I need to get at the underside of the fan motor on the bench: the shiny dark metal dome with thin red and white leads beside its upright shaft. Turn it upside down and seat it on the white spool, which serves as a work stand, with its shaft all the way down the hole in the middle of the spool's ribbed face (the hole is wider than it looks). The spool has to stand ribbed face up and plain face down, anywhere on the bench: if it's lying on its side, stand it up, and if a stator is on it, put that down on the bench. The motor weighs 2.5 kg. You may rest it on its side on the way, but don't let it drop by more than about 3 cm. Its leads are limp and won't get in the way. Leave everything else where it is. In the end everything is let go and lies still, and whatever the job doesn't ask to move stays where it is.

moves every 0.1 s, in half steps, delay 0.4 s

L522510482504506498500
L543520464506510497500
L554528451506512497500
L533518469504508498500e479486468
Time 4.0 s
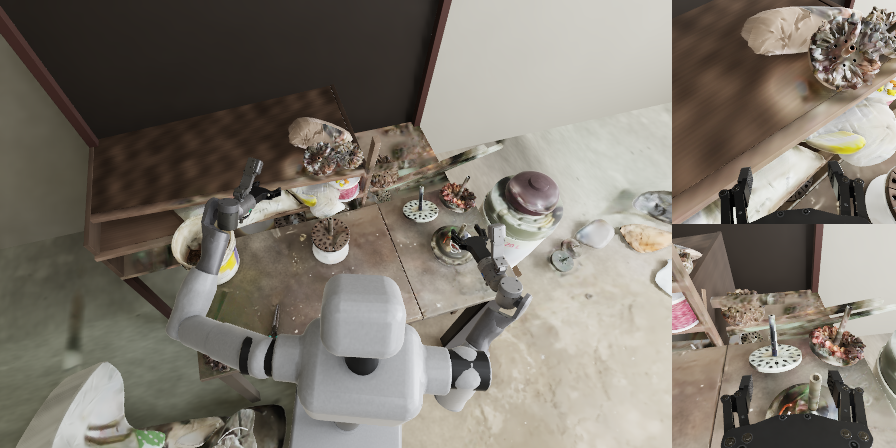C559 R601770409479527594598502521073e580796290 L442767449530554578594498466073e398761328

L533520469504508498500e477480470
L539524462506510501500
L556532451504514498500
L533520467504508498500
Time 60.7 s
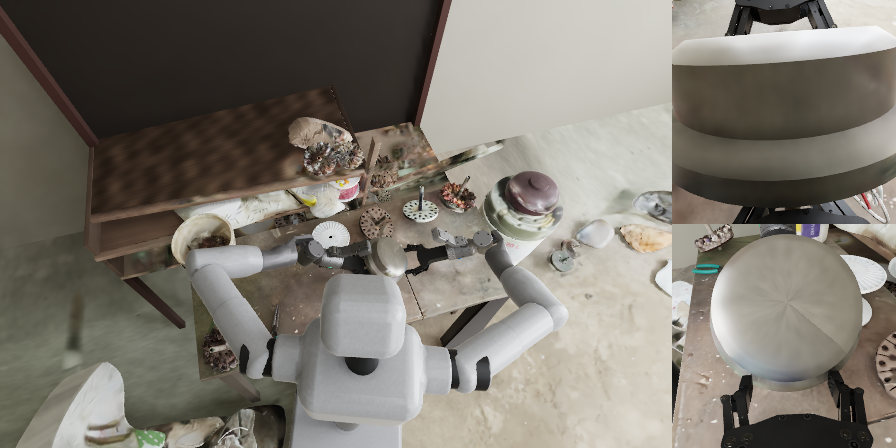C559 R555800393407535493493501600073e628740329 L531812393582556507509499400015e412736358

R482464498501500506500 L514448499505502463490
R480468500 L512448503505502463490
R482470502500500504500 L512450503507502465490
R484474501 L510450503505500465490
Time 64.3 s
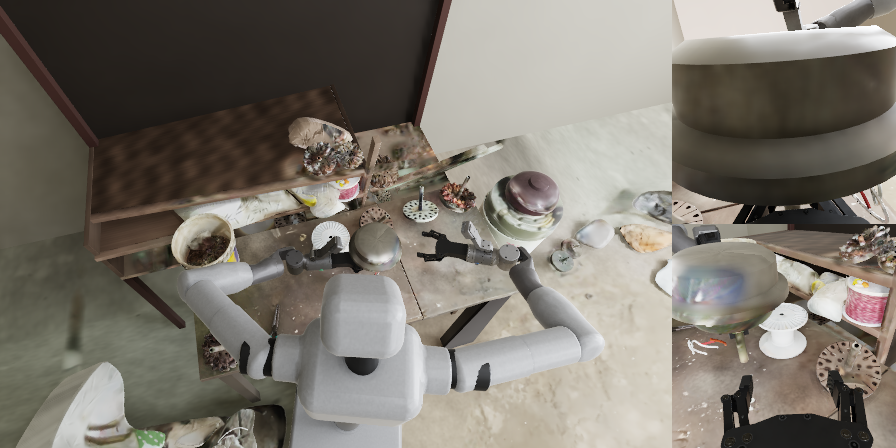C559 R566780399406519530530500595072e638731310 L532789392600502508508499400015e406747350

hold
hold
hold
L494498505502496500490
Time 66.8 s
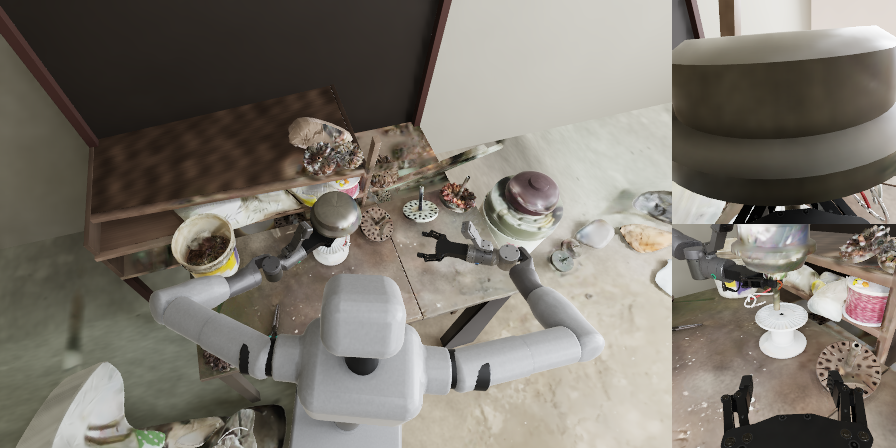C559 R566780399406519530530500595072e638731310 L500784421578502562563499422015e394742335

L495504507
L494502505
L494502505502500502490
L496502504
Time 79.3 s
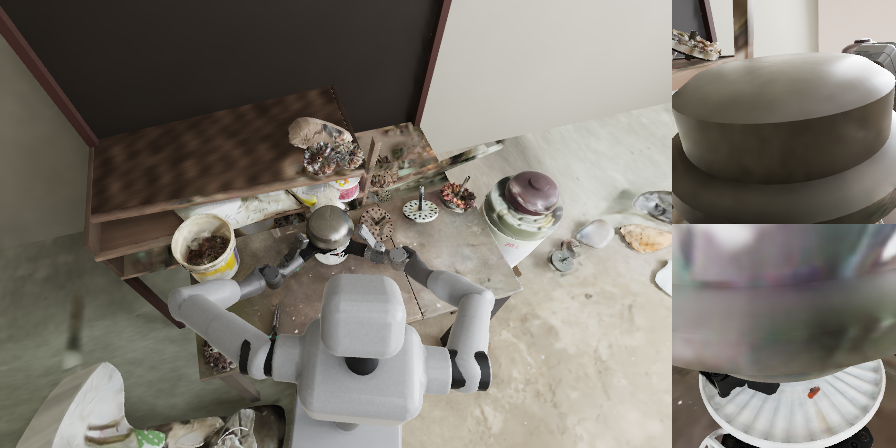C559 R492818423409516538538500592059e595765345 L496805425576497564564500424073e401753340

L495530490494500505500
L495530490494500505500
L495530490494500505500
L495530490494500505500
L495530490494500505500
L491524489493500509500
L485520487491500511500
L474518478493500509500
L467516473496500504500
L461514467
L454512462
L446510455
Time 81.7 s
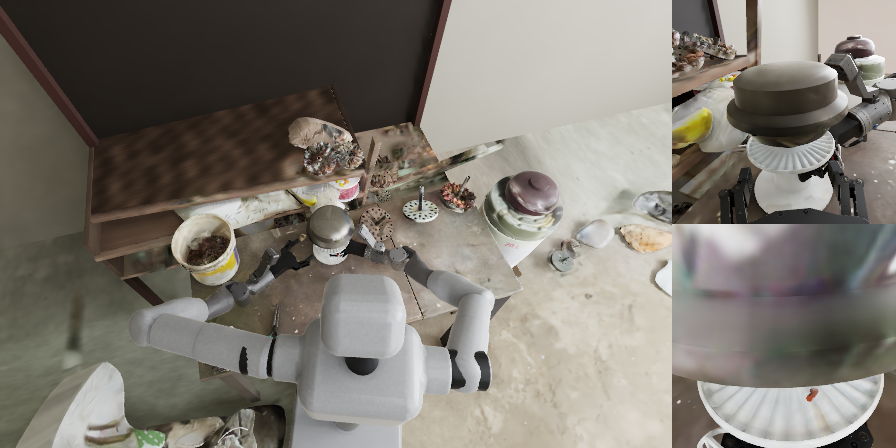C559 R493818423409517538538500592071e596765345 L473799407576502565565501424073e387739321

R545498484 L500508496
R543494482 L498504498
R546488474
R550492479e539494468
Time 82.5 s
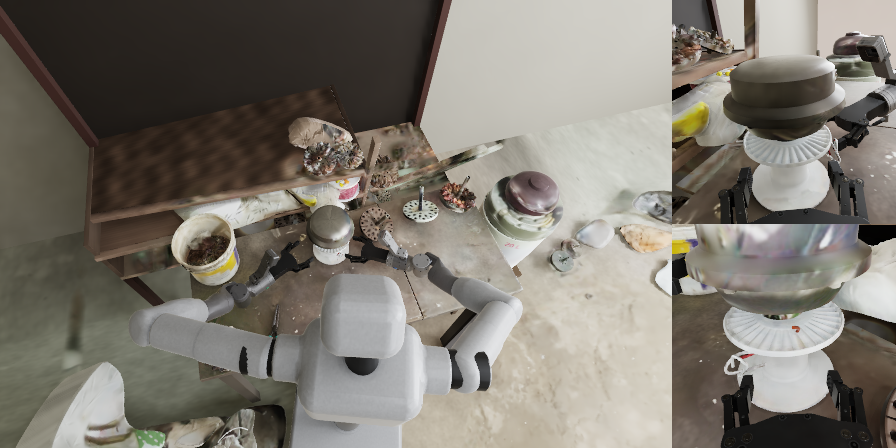C559 R512816416409517538538500592071e611760337 L473800406576503564564500424073e387739321

R518490494
R516490495
R514490497
R512488497
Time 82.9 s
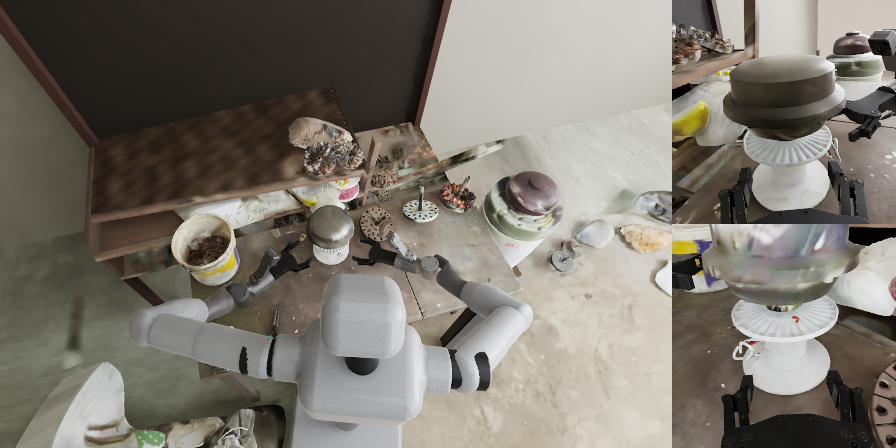C559 R517814413409517538538500592071e616759333 L473800406576503564564500424073e387739321

R514488497
R514488499
R508492501
R502492502
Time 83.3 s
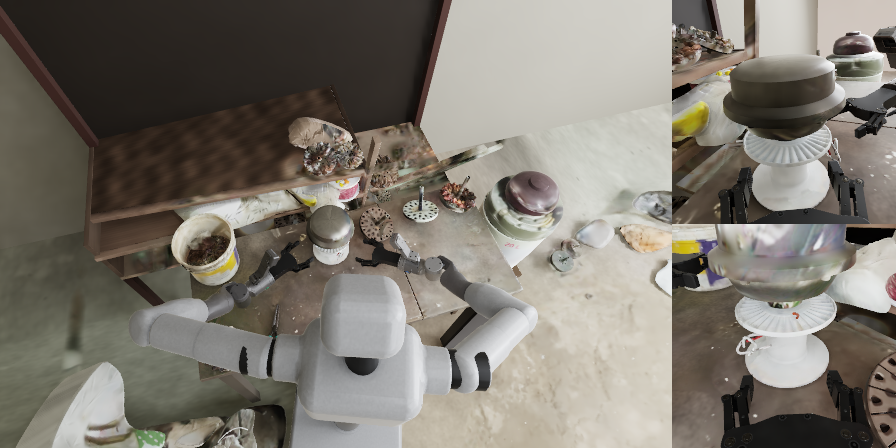C559 R520813411409517538538500592071e618758331 L473801406576503564564500424073e387739321

R500494502
R502494502
R502494502
R502494502
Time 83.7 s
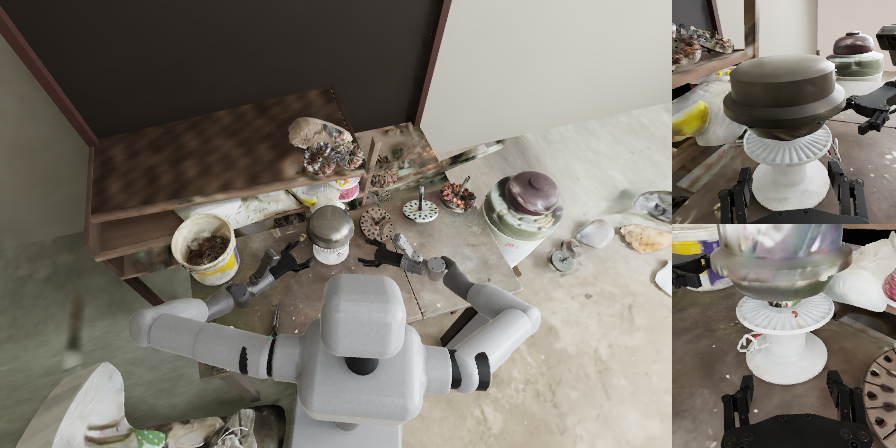C559 R522812411409517538538500592071e620757330 L473801406576503564564500424073e387739321

R500496502
hold
hold
hold
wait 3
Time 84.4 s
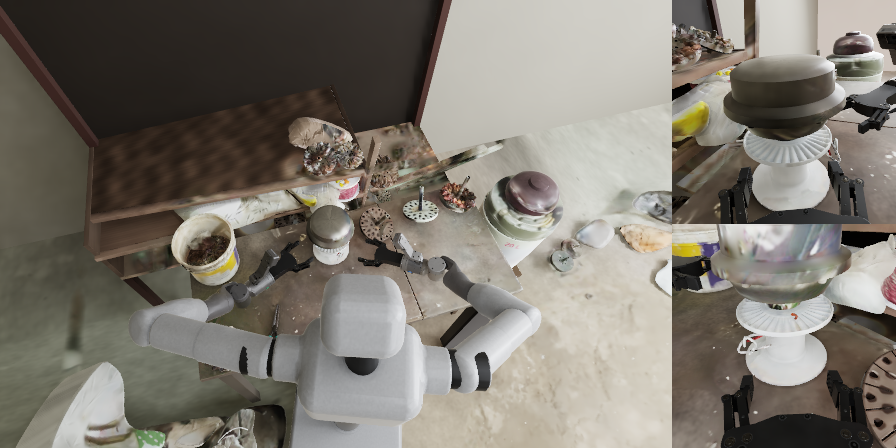C559 R522812411409517538538500592071e620757330 L473801406576503564565500424073e387739321

hold
hold
hold
hold
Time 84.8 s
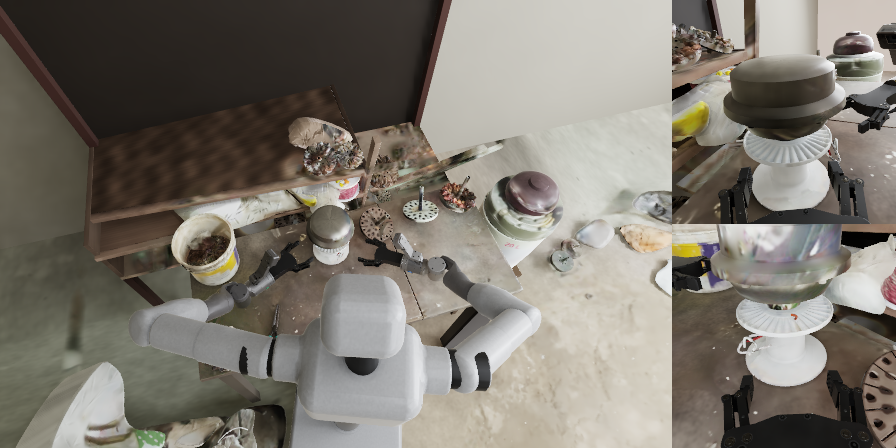C559 R522812411409517538538500592071e620757330 L473801406576503564565500424073e387739321

hold
hold
hold
hold
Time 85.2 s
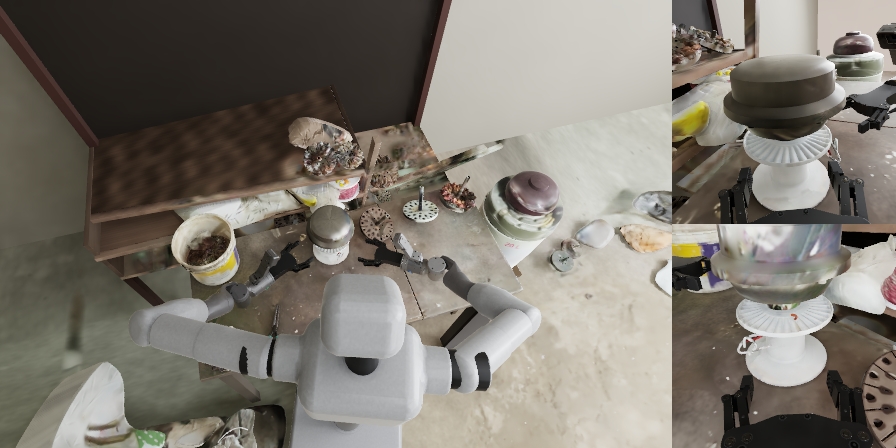C559 R522812411409517538538500592071e620757330 L473801406576503564565500424073e387739321

done
